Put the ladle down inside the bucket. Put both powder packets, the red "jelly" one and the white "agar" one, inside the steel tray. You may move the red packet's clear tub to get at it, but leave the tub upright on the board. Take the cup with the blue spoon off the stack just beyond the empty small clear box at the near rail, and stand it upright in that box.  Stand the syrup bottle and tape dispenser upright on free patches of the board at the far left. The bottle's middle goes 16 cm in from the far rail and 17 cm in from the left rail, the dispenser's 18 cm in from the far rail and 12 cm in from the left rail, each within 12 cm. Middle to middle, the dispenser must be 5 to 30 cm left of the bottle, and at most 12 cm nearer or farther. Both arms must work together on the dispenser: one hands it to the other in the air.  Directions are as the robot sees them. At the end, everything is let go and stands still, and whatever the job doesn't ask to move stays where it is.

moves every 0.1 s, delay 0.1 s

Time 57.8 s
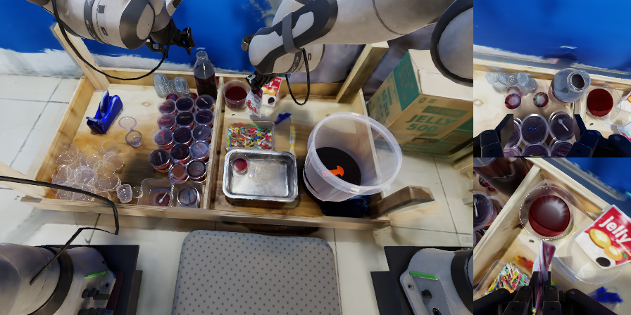C563 R515672403476597508581515557010e577541315 L454643418510593535600490499073e420516306

R511486478501485499490 L519503517502515506500
R510487481501487499490 L517502515501513506500
R509488484501488499490 L515501514501511505500
R508489486501490499490 L513501512501509504500
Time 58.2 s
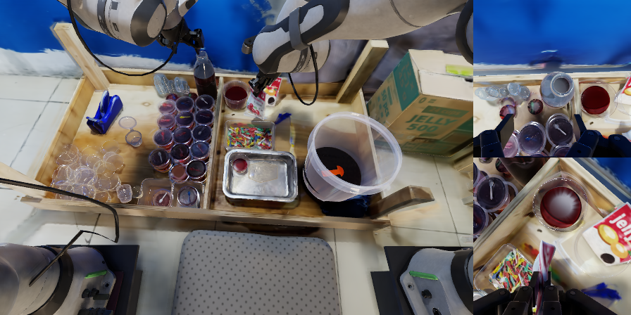C563 R516671399475597505574516565010e580537314 L460644421509593536599496486073e422518309

R508489488501491499490 L510501511501508503500
R508490489502492498490 L509501510501508503500
R507490490502492498490 L508501510500507503500
R507490490502492499490 L509501509500507503500
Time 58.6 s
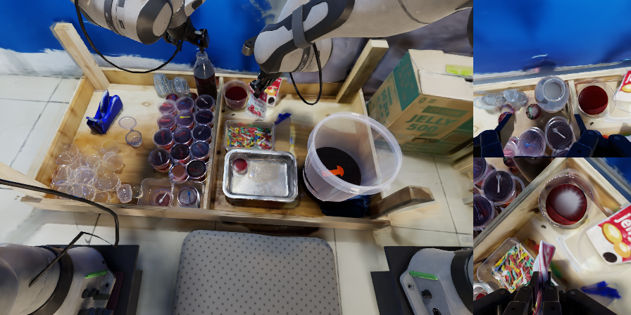C563 R517670397475597504571516568010e581536314 L462644423509593536598499479073e423520310

R506491491502492499490 L509501508500506502500
R507491492501494499490 L506501507500505501500
R507492494501495499490 L504501506500503501500
R507492495501495499490 L502501505
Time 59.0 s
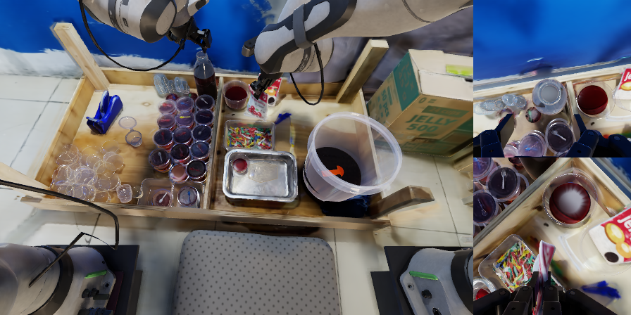C563 R517669396475597503570516570010e581535313 L464644424509593536597500476073e424521310

R506492495502495499490 L502501504
R506493495502496499490 L502500504
R505493496502497499490 L502500503
R504495497 L502500503
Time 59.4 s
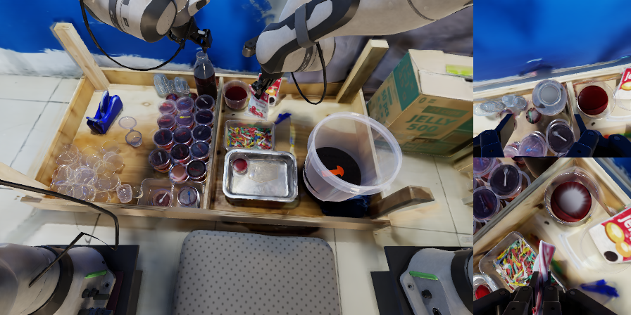C563 R518668395476597503568515572010e582534313 L464644425509593536597501475073e424521311

R502497499 L502501502
hold
R499501502
R499502503
